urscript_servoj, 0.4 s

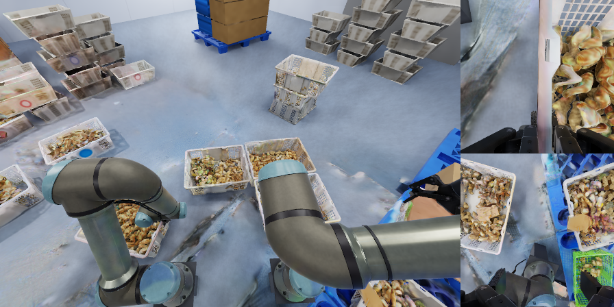R joints -1 -108 84 -56 -94 160, 111 -527 745, -6 19 -98, -94 -34 -1, 88. L joints 92 -59 141 -161 -87 16, 306 412 162, -20 6 -98, 24 97 1, 15. Camera -41 8 1238, 63 -1 -78, -3 -100 -1
servoj([-0.0113, -1.8852, 1.4725, -0.9696, -1.6353, 2.8001]) # right
rq_move(0) # right
servoj([1.6068, -1.0362, 2.4687, -2.8045, -1.5139, 0.2869]) # left
rq_move(210) # left

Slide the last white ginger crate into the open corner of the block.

servoj([1.5791, -1.0458, 2.4843, -2.8115, -1.5261, 0.2703]) # left
rq_move(254) # left
